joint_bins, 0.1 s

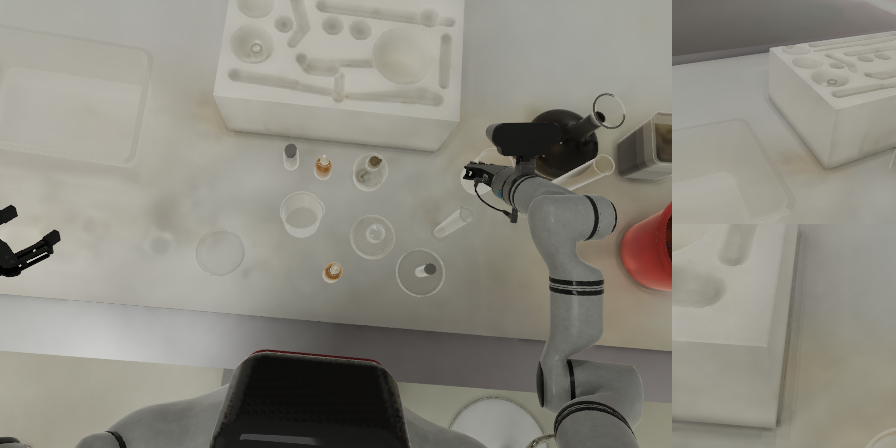R joints 22 110 -83 -84 -156 -73 180, 455 -283 84, 50 5 -87, 10 -99 0, 7. L joints 20 -102 23 97 90 108 -123, 227 412 256, 73 -33 -59, -39 -92 3, 66. Camera 154 12 854, 20 -4 -98, 9 -99 6

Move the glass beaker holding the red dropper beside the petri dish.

128 128 128 127 127 128 128 0 128 128 128 128 128 128 128 255
